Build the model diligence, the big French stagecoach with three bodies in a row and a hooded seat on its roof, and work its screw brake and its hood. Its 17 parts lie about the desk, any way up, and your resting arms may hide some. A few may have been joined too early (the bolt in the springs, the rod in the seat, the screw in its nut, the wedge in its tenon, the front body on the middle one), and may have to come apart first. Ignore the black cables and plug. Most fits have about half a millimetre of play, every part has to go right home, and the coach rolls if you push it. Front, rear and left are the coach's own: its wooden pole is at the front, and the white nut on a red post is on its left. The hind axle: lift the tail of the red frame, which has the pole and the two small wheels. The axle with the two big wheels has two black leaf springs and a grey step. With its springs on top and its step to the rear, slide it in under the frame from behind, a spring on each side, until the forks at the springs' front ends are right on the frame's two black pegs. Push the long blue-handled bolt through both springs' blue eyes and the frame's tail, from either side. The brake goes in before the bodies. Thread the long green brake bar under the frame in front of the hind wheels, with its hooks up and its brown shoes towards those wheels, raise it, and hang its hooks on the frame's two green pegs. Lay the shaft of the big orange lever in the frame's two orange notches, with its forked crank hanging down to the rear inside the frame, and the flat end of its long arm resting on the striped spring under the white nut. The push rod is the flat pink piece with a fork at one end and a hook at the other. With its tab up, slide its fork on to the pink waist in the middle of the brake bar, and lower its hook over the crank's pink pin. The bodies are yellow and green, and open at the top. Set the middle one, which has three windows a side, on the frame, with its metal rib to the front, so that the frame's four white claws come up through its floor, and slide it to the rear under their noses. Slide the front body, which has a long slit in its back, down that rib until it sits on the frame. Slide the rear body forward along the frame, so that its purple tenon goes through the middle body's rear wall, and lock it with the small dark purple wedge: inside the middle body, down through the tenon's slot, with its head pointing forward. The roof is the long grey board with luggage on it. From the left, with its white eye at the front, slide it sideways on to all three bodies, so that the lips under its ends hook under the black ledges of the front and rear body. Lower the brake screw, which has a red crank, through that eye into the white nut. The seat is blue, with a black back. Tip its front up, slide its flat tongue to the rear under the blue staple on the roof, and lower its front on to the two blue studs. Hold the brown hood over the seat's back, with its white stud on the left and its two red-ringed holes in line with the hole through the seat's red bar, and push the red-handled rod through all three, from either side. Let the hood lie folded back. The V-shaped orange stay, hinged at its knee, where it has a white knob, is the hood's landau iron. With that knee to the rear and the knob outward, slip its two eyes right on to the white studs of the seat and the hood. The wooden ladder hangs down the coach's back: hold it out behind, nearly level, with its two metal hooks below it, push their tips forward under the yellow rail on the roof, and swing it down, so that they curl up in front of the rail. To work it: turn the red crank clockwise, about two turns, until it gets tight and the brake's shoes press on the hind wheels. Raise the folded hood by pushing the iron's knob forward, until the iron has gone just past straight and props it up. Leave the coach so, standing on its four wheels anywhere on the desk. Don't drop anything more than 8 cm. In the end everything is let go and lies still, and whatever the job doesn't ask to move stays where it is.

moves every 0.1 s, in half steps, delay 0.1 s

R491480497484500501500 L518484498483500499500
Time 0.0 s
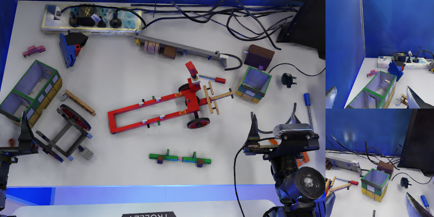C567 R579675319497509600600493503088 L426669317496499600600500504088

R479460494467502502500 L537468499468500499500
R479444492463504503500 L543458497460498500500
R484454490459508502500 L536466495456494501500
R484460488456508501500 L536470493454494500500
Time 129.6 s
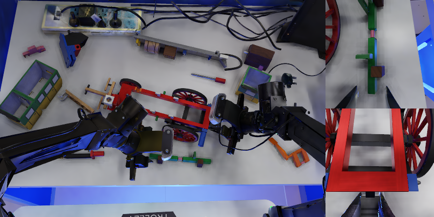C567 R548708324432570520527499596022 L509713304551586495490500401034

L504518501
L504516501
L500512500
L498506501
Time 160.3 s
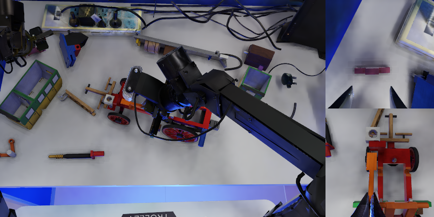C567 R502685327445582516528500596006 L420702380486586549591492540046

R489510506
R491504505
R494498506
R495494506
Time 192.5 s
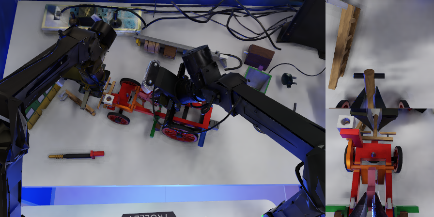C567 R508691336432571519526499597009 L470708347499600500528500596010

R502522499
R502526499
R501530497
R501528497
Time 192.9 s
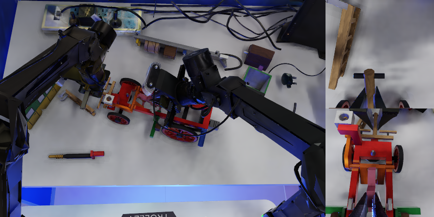C567 R508694336432571520526498597009 L470708347499600500528500596010

R502522499
R506516498497500497491
R510516497496500493491
R513518494495502491491
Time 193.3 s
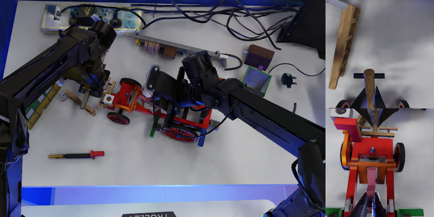C567 R508695336432571519525498597009 L470708347499600500528500596010

R513518496494502489491
R514518498496502489491
R514518498496502489491
R512516498498502492491
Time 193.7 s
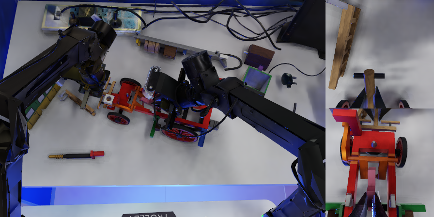C567 R510697335435574518525499597009 L470708347499600500528500596010

R508512500498502494491
R506512500
R506510500
R506510500
R506510498
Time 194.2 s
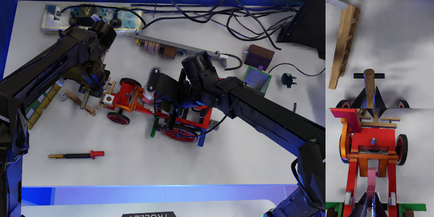C567 R510697335436575518526498597009 L470708347499600500528500596010

R504510499
R504506499
R502504499
R502504499
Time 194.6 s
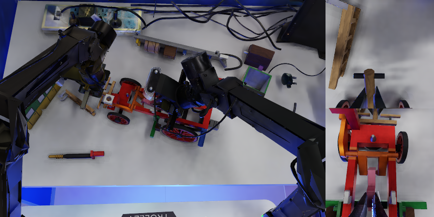C567 R510698335437576518526499597009 L470708347499600500528500596010

hold
hold
hold
hold
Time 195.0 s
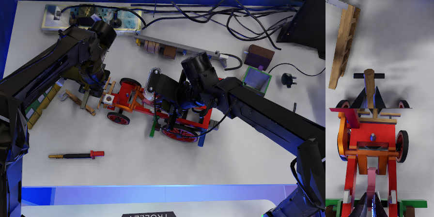C567 R510698335437576518526499597009 L470708347499600500528500596010

R504502499498500494491
R506504498496500489491
R506506498496500489491
R504504499498500494491
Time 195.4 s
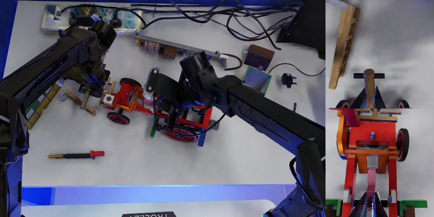C567 R511698335440578517526499597009 L470708347499600500528500596010

R500504500496500489491
R498504501494500481491
R496504499495500477491
R497504499494502475491
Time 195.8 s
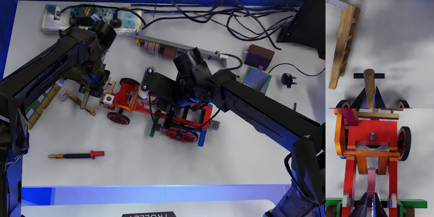C567 R510699335448584515526499597009 L470708347499600500528500596010

R496506501492502473491
R498506501490502469491
R500506500490502468491
R502508499491502465491
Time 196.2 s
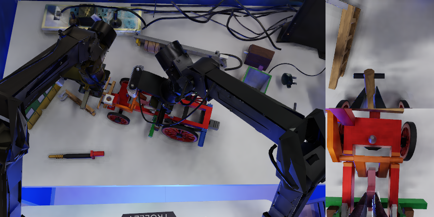C567 R508699336464593510525499597009 L470708347499600500528500596010

R504504499493502477491
R506502498497502490491
R506500498
hold
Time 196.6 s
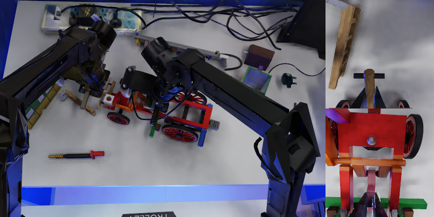C567 R508700336472596508525499597009 L470708347499600500528500596010

hold
R502500499499502498514
R502500499499502498511
R502500499500500500508
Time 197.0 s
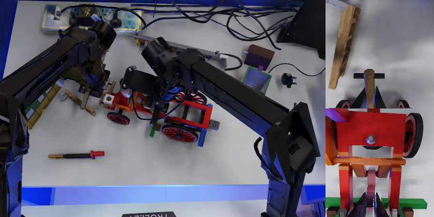C567 R508700336473596508526499597015 L470708347499600500528500596010

hold
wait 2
R503478497
R509456495
R515440493
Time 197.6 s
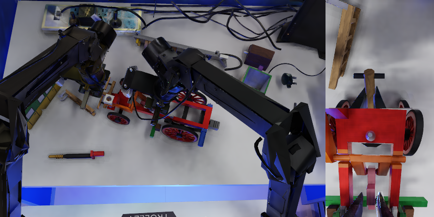C567 R509698335474596508526499596020 L470708347499600500528500596010

R515434493
R510460493
R505484494
R503498497
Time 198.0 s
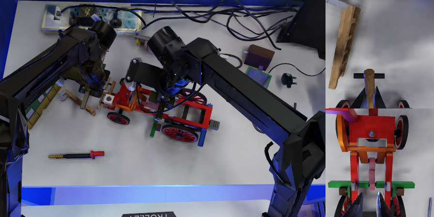C567 R511690335473596508526499596020 L470708347499600500528500596010

hold
hold
hold
hold
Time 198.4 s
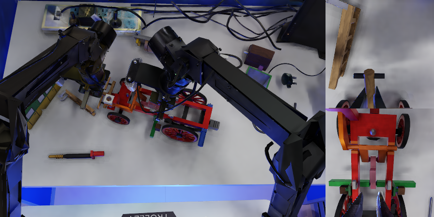C567 R511690335473596508526500597020 L470708347499600500528500596010

L500500500500500500514
L500500500500500500513
L500500500500500500510
hold
hold
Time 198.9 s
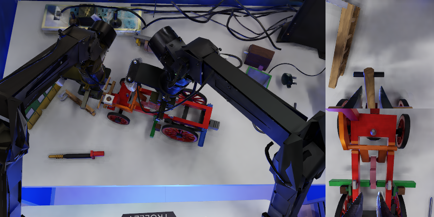C567 R511689335473596508526499597020 L470708347499600500528500596022

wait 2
L498480501
L498458501
L497442499
L499438496
L498464494
